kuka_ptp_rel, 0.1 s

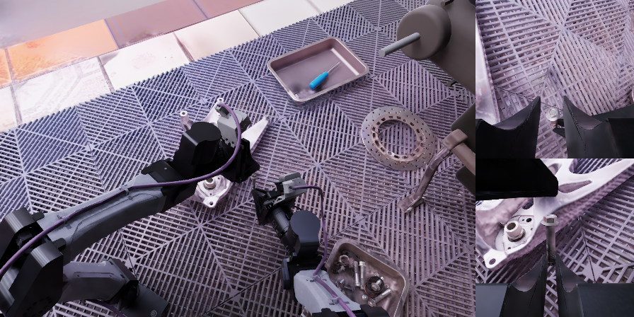R joints 35 109 44 57 -21 13, 359 85 102, 55 82 -13, 78 -56 -27, 8. L joints -12 80 49 5 12 -18, 395 120 164, 82 -38 -43, -22 -90 37, 23. Camera 76 -23 804, 43 25 -87, 50 -86 0

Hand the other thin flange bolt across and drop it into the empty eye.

R: PTP_REL {A1 0.03, A2 0.01, A3 -0.05, A4 0.33, A5 0.17, A6 0.03}
R: GRIP(0.0)
L: PTP_REL {A1 -0.06, A2 0.09, A3 0.17, A4 -0.40, A5 0.21, A6 -0.15}
